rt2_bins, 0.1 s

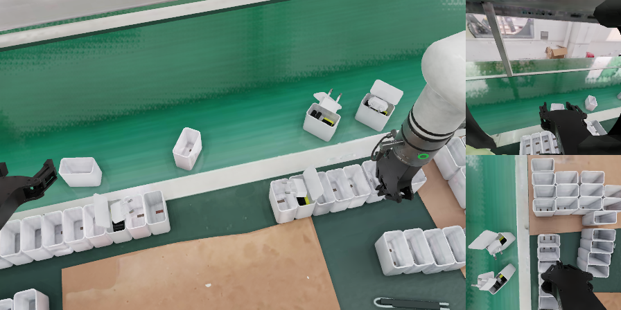R 416 -323 50, 0 0 -100, -100 -1 0, 2. L 524 213 161, 81 -15 -57, -17 -99 2, 62. Camera 185 -12 706, 47 -11 -87, -23 -97 0

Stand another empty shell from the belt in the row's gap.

0 128 128 128 128 128 128 192 128 128 128 128 128 128 0
